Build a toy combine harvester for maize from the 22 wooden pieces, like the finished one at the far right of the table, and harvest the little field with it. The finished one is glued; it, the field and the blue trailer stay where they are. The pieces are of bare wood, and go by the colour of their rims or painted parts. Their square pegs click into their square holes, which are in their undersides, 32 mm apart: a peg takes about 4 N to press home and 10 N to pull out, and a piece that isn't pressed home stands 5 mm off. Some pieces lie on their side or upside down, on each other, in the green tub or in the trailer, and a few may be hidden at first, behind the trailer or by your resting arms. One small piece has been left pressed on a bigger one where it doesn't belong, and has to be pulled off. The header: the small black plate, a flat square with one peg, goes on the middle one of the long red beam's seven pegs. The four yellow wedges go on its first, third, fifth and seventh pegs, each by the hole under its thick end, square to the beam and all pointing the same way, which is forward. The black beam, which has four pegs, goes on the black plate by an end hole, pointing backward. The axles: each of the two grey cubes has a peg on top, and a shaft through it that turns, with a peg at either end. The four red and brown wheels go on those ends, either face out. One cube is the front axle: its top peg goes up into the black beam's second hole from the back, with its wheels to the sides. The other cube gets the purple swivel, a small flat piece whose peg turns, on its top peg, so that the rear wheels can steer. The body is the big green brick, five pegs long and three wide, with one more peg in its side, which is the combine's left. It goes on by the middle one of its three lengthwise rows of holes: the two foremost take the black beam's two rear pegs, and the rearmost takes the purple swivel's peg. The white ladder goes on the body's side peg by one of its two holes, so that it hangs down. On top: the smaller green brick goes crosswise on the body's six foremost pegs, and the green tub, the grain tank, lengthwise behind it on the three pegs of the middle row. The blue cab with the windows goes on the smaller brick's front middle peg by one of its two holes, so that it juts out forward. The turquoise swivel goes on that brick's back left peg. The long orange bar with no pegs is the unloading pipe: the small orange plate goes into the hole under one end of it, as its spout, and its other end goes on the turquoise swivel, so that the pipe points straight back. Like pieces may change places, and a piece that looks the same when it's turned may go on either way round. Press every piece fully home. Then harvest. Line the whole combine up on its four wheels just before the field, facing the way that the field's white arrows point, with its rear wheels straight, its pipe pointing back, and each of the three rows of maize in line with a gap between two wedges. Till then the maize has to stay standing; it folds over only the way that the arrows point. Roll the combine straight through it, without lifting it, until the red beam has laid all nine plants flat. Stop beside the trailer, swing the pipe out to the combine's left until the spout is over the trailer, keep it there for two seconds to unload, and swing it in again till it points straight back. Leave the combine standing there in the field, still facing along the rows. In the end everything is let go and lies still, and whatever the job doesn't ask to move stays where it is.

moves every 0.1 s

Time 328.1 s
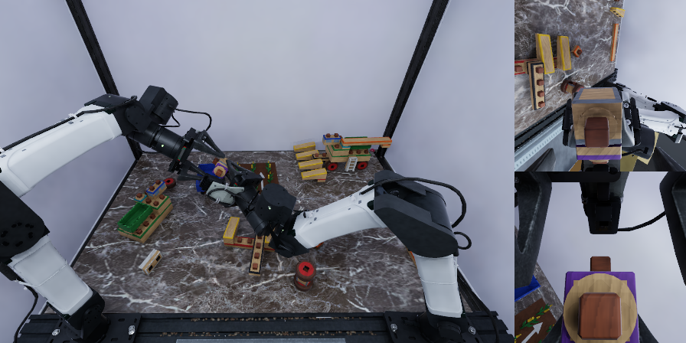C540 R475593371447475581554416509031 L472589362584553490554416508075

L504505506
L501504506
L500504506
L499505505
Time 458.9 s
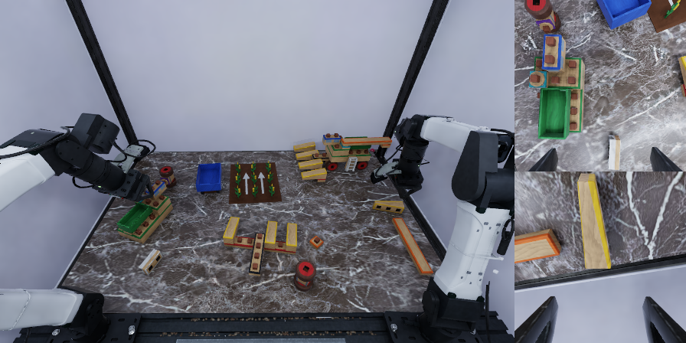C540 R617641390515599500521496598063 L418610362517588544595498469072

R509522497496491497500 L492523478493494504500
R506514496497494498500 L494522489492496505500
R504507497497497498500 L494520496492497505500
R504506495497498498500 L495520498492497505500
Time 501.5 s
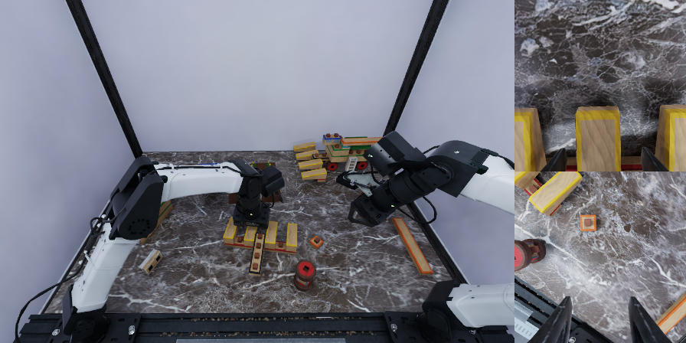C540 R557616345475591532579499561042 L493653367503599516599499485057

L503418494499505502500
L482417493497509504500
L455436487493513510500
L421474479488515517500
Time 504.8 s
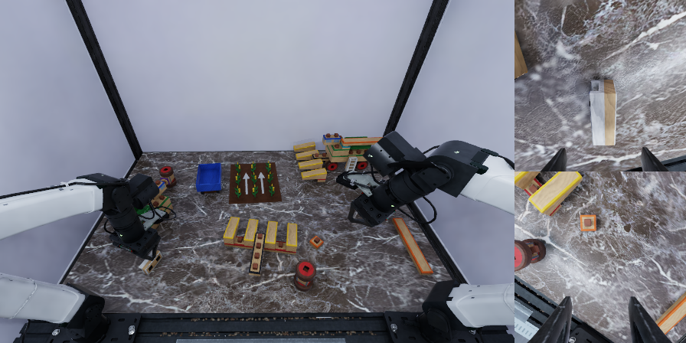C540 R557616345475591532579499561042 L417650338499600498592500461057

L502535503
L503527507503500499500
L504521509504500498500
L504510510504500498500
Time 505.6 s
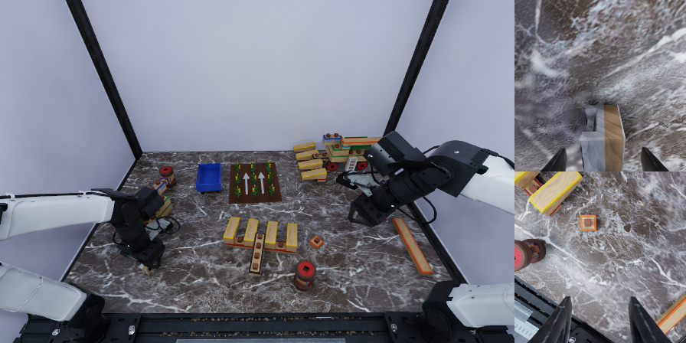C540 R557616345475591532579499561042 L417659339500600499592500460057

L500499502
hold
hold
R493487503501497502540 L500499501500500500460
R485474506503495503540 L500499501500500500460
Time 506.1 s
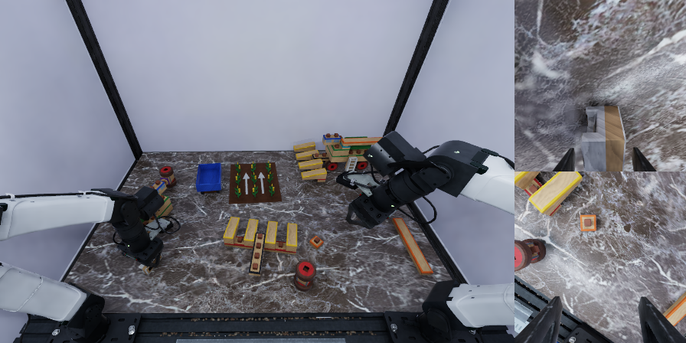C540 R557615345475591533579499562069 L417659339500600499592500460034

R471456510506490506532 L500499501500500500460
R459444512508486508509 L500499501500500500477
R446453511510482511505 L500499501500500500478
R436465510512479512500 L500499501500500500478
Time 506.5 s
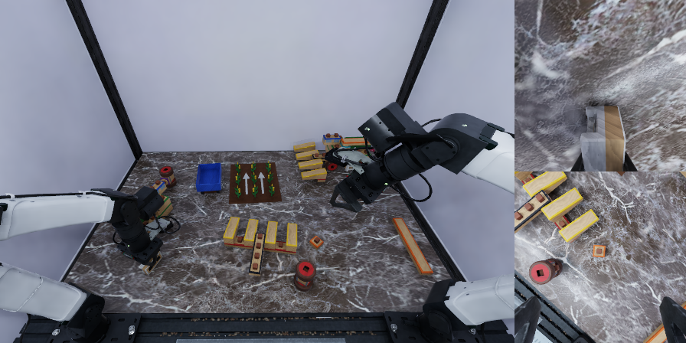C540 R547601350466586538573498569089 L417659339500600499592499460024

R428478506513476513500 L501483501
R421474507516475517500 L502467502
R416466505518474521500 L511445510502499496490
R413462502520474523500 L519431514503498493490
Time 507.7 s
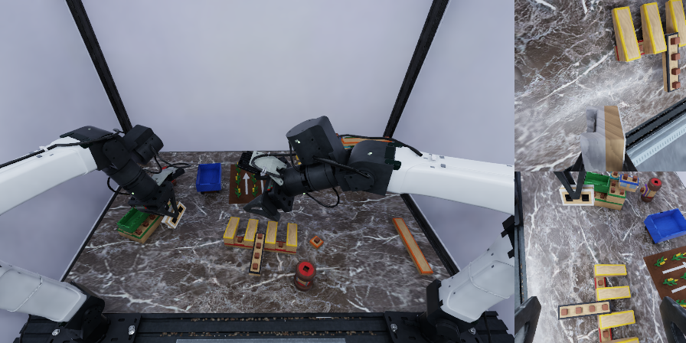C540 R492594345422556528525486596089 L444617349541591504587462469023

R486477502504497509500 L585453509493498459490
R489477500504497508500 L585445507492500457490
R490478500503497508500 L578443500491504459490
R491480500503497507500 L571444495490506462490
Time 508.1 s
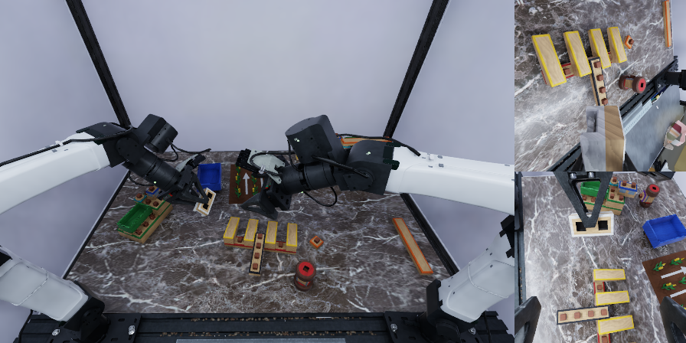C540 R491592345421554529525486596089 L463608351566575499572436473023

R492483500503497506500 L556451491491507468490
R494490500502498504500 L545456490493508473490
R497497500 L530466493496506481490
L521474496498505486490
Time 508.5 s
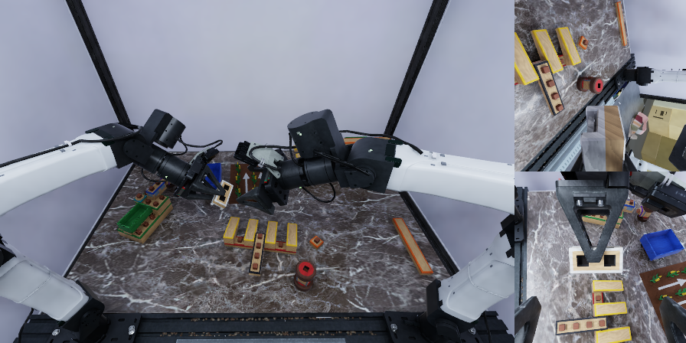C540 R488587345417548528523484596089 L476599348582556489553419476024

R500503500 L514481498499503491490
R501503500 L511484498500503493490
R501503500 L510486499501502494490
R501503500 L510486499501502494490
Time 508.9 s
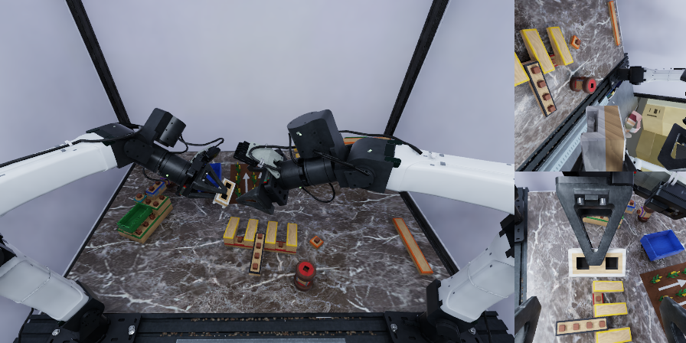C540 R488587345417548528523484596089 L477597348584553488550416477024

R501502500 L508488499501502495490
R501503500 L506492500501502497490
R501502500 L503496500
R501502500
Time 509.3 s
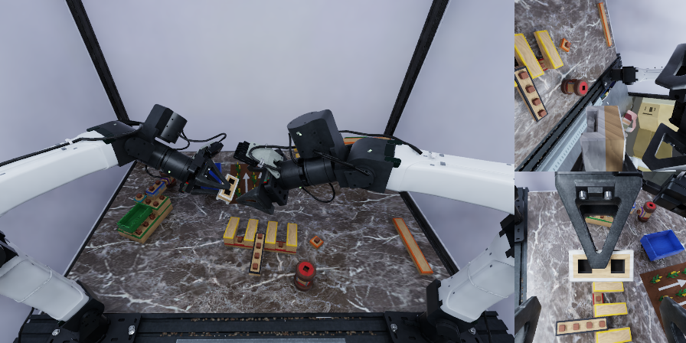C540 R488587345417548528523484596089 L479594348586550487546415475024

R501503500 L499502499
R501503500 L499501499
R501502500 L499502500
R501502500 L499502500
R501502500 L499502500
R501502500 L499501500
R501502500 L499501500
R501502500 L499502500
R501502500 L499501500
R501502500 L499501500
R501502500 L499501500
R501502500 L499501500
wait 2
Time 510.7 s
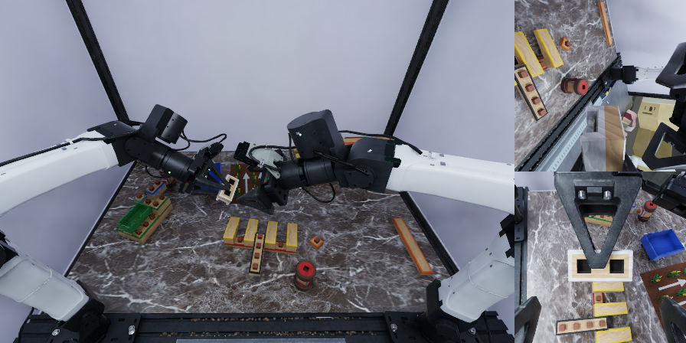C540 R488588345417549528523484596089 L479594348585550486546415476024

hold
R494500503
R488499506499500500500
R482503508
R478503509
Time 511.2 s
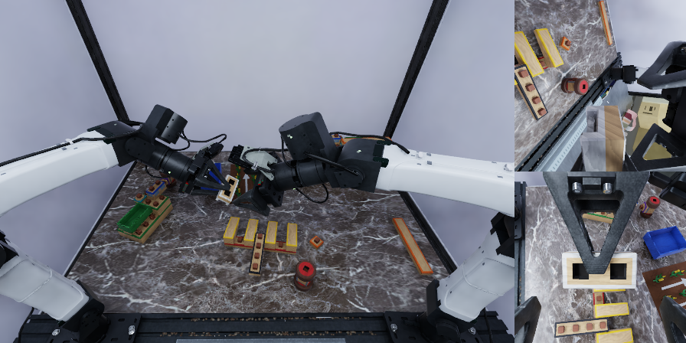C540 R486592346419552527523485596089 L479595348585550486546415476024

R477502509
R474498509501501504500
R476495507502501506500
R479495504502500507500
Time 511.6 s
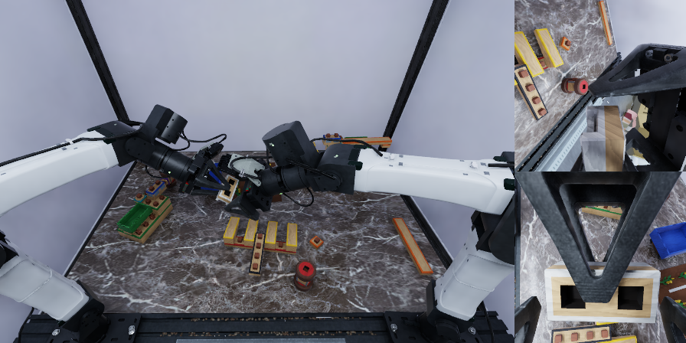C540 R480598348420555525521486597089 L479595348585550486546415475024

R486491502502501507500
R491488503502501507500
R493490502501501506500
R495492502501501505500
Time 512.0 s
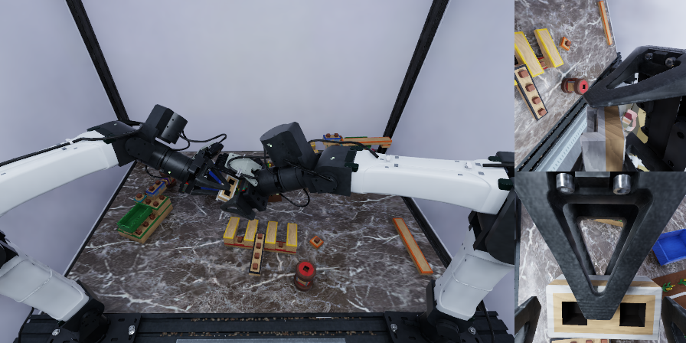C540 R478597348419552526521485597089 L479594348585550486546415475024

R496493502500501504500
R496494501500501503500
R497496501
R497497501
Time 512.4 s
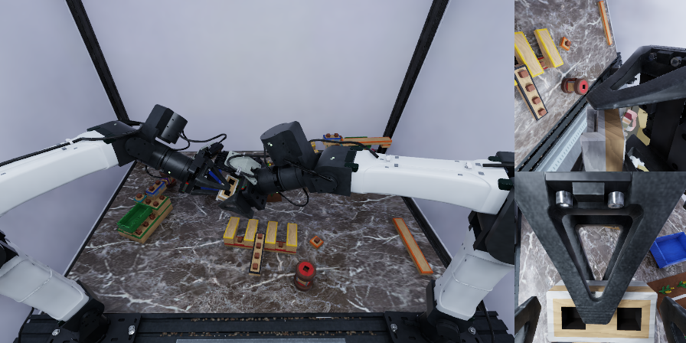C540 R478596349418550526522486596089 L479594348585550486546415475024

R498498500
hold
hold
hold
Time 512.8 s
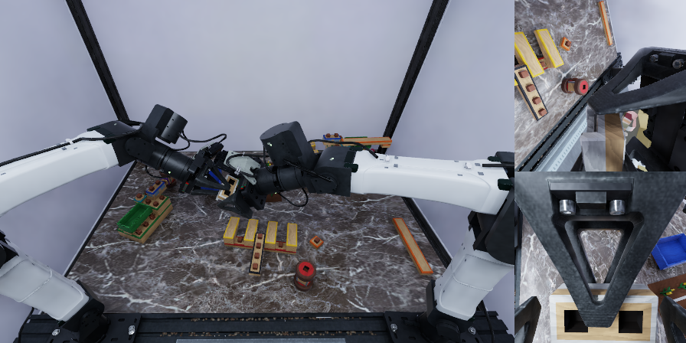C540 R477595348417549527523486596089 L479595348585550486546415475024

hold
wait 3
R500499501500500500460
R500499500500500500460
R500499500500500500460
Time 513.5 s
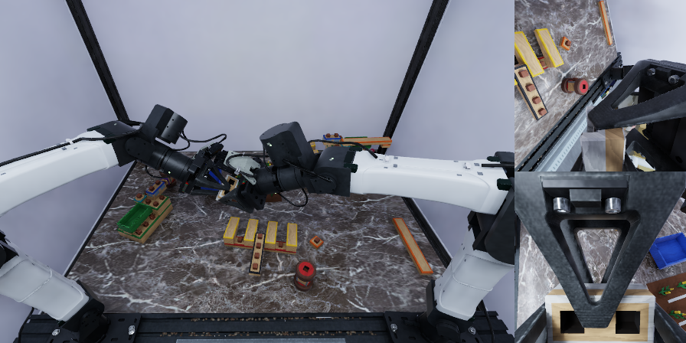C540 R477595349418550527523486596063 L479595348585550486546415475024

R500499500500500500460
R500499500500500500460
R500499500500500500460
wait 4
L500500500500499500514
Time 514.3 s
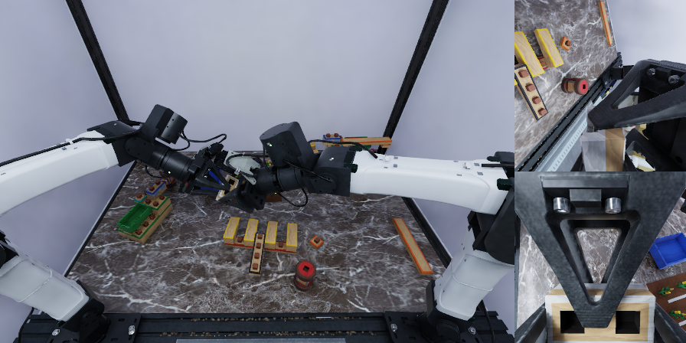C540 R477595349418550527523486596063 L479595348585550486546415475024

L500500500500499500514
L500500500500499500513
hold
hold
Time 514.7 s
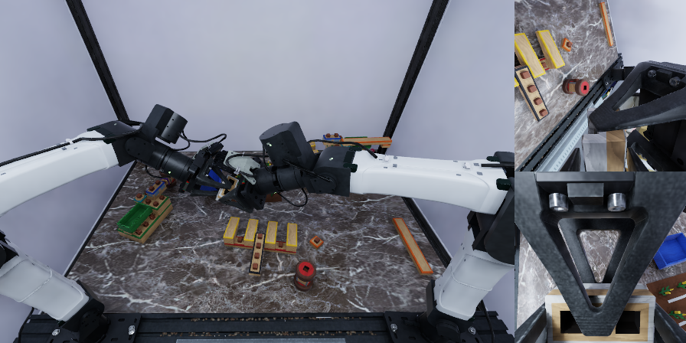C540 R477595349418550527523486596063 L479595348585551487547415475036

hold
L485492501
L470484503
L450488510507496508500
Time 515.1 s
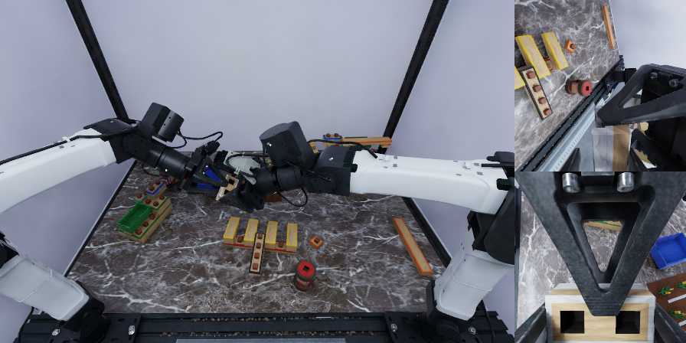C540 R477595349418550527523486596063 L475593351585552490548416476036

L436493513514493515500
R492507496501495495490 L429509509519491526500
R484514493501490489490 L425521507521490534500
R475527485502481481490 L421526506521490540500
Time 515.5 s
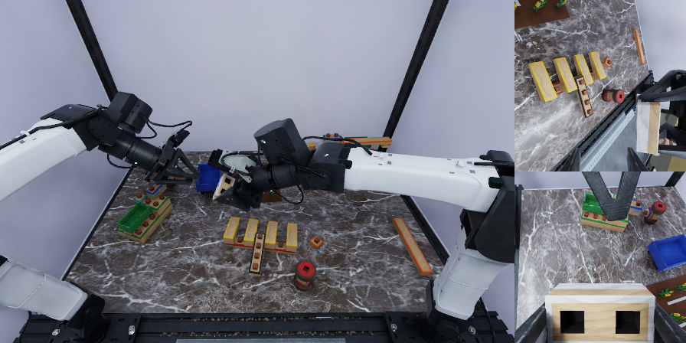C540 R475595349418551526522485596063 L459593356576565507564429470036

R473542477502474474490 L416528507521489543500
R480555466500468469490 L410530504518489545500
R488561459499464467490 L406532499515490547500
R498567454497462468490 L417545494509492542500
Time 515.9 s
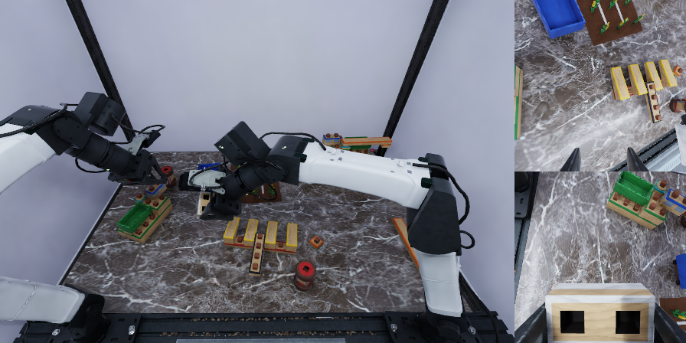C540 R463607343429570507491482598063 L433599360541584535590469469036

R505571451495461469490 L430555492505494537500
R508578457494466474490 L449553492502497528500
R507582464493472478490 L463541497503498521500
R508584472494478484490 L478521503504499513500
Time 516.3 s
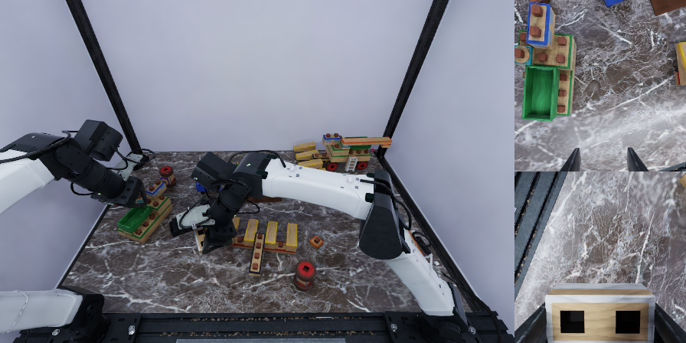C540 R461630334450585486461492591063 L418614357516591537596494473036

R504580479495482490490 L487510504503500508500
R503571483496486494490 L492504503502500505500
R501566485496488497490 L493505501501501504500
R499555488497491499490 L494505499500501503500
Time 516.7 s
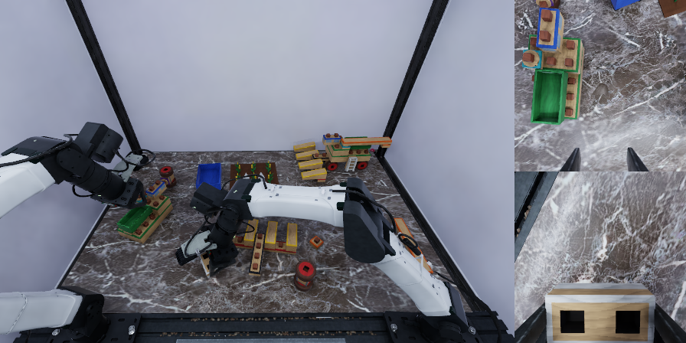C540 R462650330459589479451498587063 L417614358514591540596498473036

R500545490497493500490 L495506498
R500532492497494501490 L496505497
R501523492497495501490 L497503498
R502519492497496501490 L498501499
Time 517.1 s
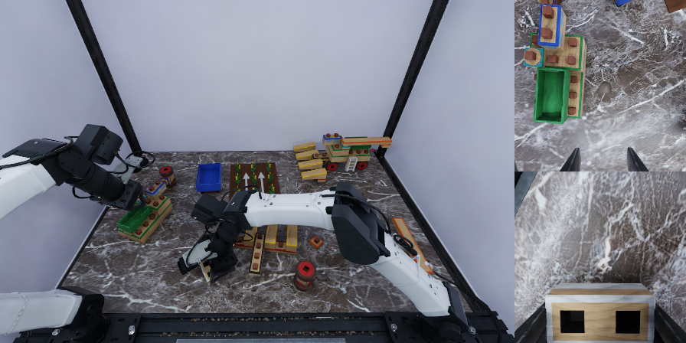C540 R461657330459588478449497586063 L416615358512591540596499472036

R505519492497496500490
R506517491497496499490
R506514491497496498490
R506511491496496498490
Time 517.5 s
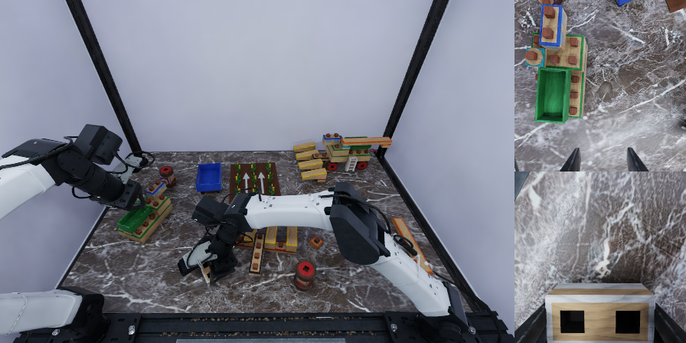C540 R460659330457588479449496586063 L416615358512591540596500472036

R507512491496496498490
R507511491496496498490
R507510491496496498490
R507511492497497498490
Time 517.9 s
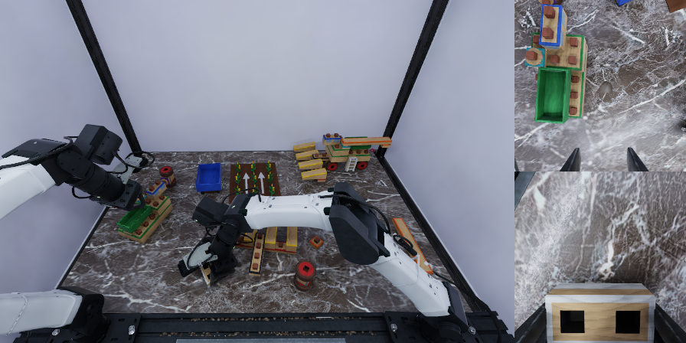C540 R461659329458588477448497585063 L416615358512591540596500472036

R506510494498498498490
R504507496
R501502499
hold
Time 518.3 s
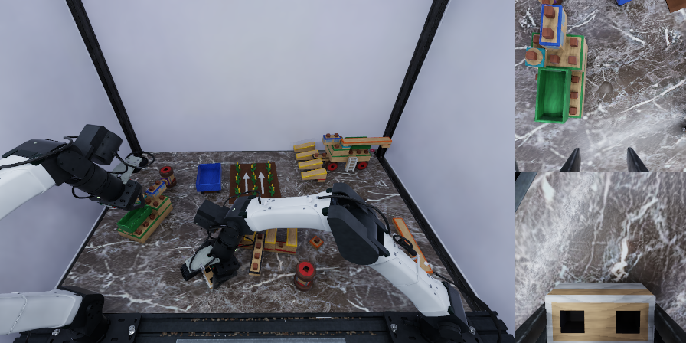C540 R462662328459588475446500584063 L416615358512591540596500472036

hold
hold
hold
R501501501500500499524
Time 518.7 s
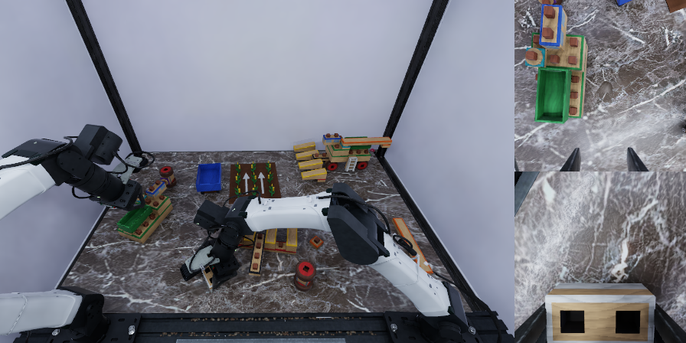C540 R462662328459588474446500584063 L416615358512591540596500472036

R501500501500500499524
R501500501500500499523
hold
hold
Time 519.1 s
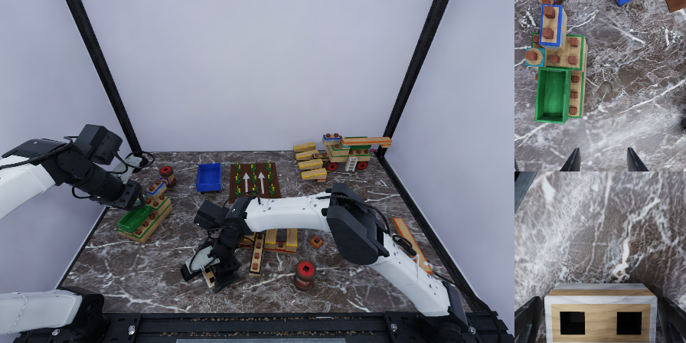C540 R462662328459588474446500584085 L416615358512591540596500472036

hold
hold
R500498501
R500498501
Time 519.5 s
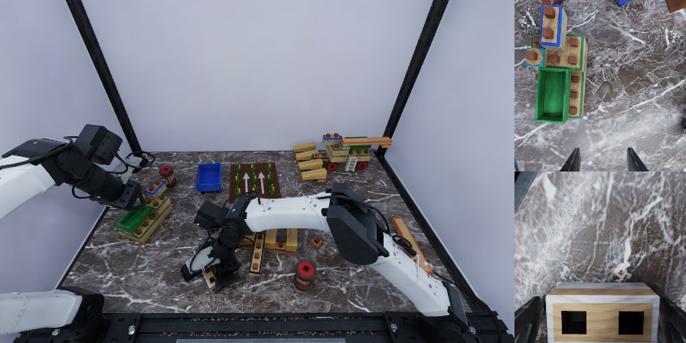C540 R462662328460588474446500584085 L416615358512591540596500472036

R507483506
R514467511
R528447508504499497500
R539427504508498493500
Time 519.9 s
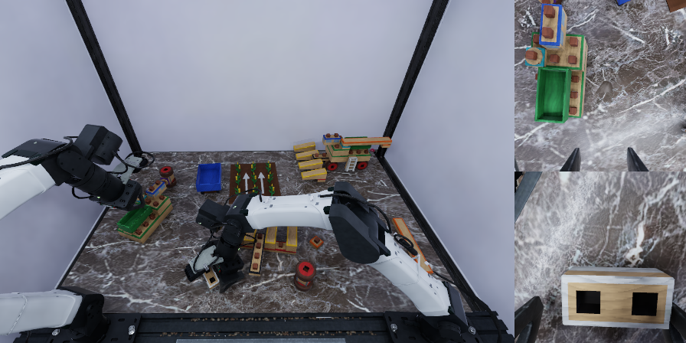C540 R467660327466590473445504583085 L416615358512591540596500472036

R555422496516494488500
R567428488522491484500
R582449484526487478500
R593471480528485472500
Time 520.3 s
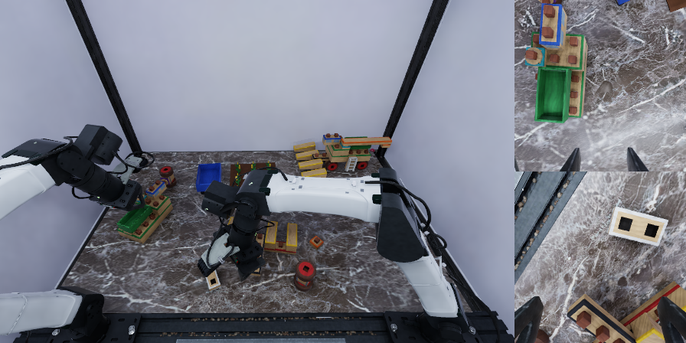C540 R483639324479597488437496578085 L416615358512591540596500472036

R599484487529483469500
R600486497530482469500
R593481506530482472500
R586476510529482476500
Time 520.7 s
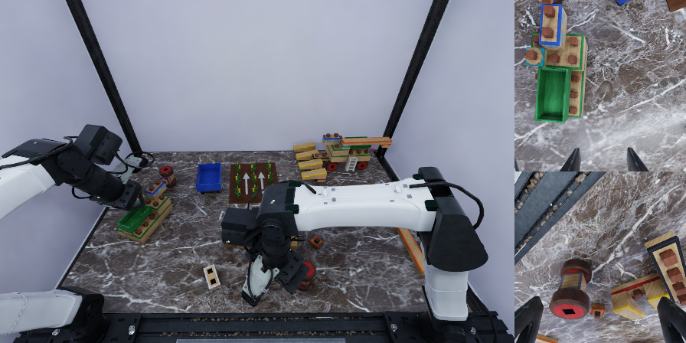C540 R510636318508599510423500564085 L416615358512591540596500472036

R565486514523486482500
R547498517517490487500
R527503516511495493500
R516503513508497496500
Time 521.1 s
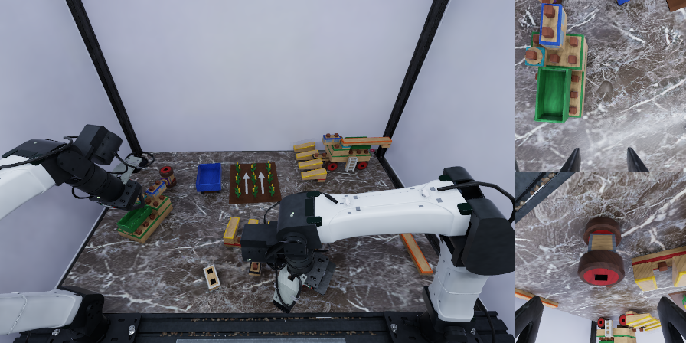C540 R523636320520595524417503556085 L416615358512591540596500472036

R507498509506498500500
R504495508505499501500
R504495507504499501500
R505496507504500501500
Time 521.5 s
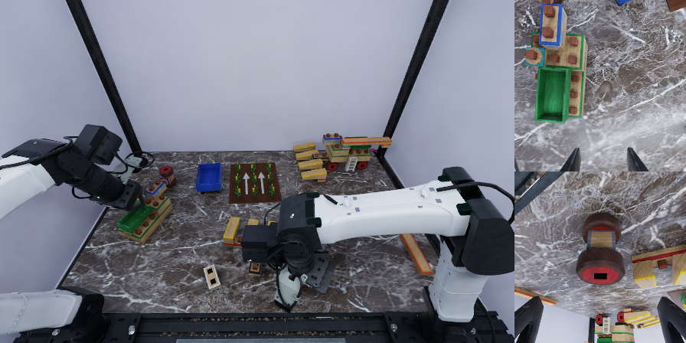C540 R524636320520594526416503555085 L416615358512591540596500472036

R505496505504500501500
R503497504
R501498503
hold
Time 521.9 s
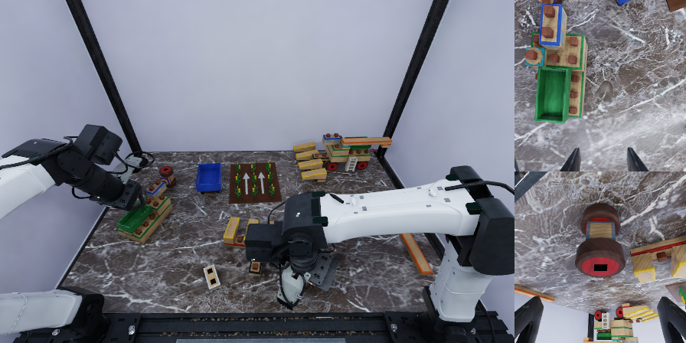C540 R525634322519594529416500554085 L416615358512591540596500472036

hold
hold
hold
R502506501
R503511502
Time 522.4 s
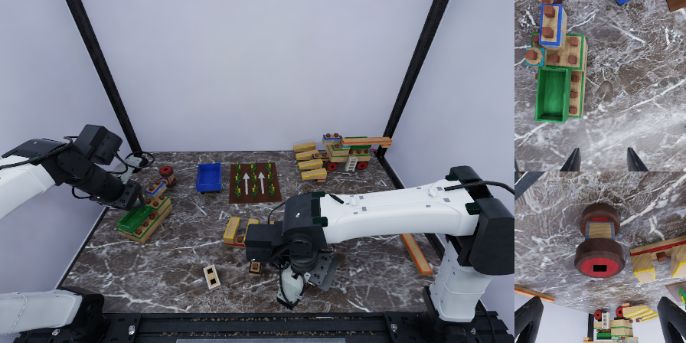C540 R525635322519594530416500554085 L416615358512591540596500472036

R504518505
R503521506
R501523508
R500523509
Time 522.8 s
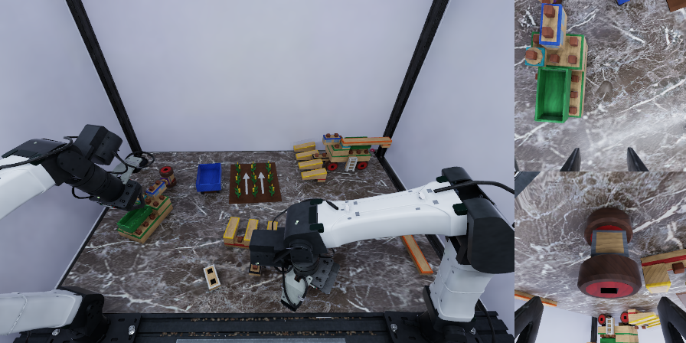C540 R528642323522593529417502556085 L416615358512591540596500472036

R498520508
R497517507
R495510505
R495505503
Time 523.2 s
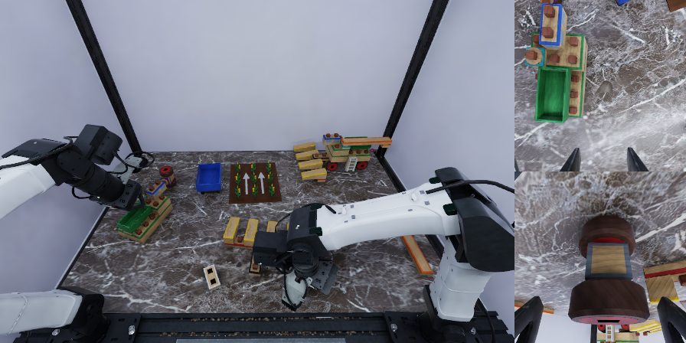C540 R528647325521593529417501556085 L416615358512591540596500472036

R496501502
R498501501
hold
hold
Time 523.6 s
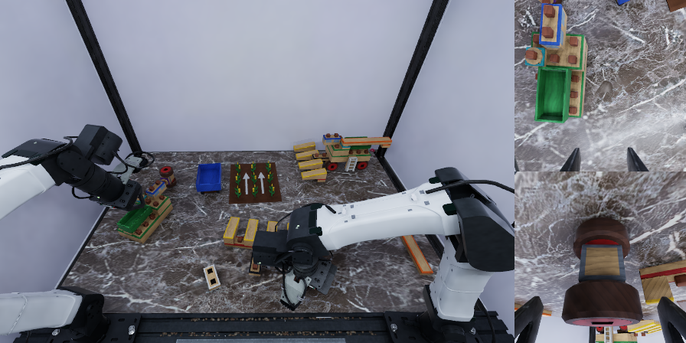C540 R527647326519594529417500555085 L416615358512591540596500472036

hold
R500500500500500499460 L500500500500500500540
R500500500500500499460 L500500500500500500540
R500500500500500500460 L500500500500500500525
